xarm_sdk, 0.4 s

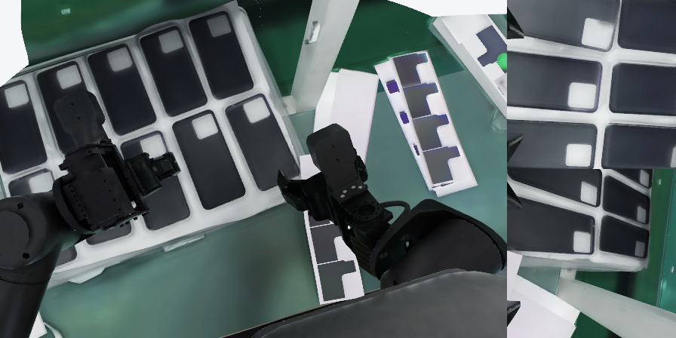R 335 -92 133, 68 10 -73, 18 -98 3, 88. L 376 166 130, 22 -10 -97, 18 -97 14, 89. Camera 183 42 865, 22 -6 -97, -27 -96 0
right.set_servo_cartesian([334.8, -92.0, 132.8, 177.8, -43.4, 11.7])
right.set_gripper_position(694)
left.set_servo_cartesian([375.6, 166.3, 129.9, 171.6, -11.5, 12.3])
left.set_gripper_position(704)

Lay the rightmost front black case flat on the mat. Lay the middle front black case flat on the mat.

right.set_servo_cartesian([350.5, -49.3, 118.0, 176.6, -40.5, 10.3])
right.set_gripper_position(698)
left.set_servo_cartesian([382.3, 162.4, 112.3, 179.5, -3.5, 6.2])
left.set_gripper_position(699)
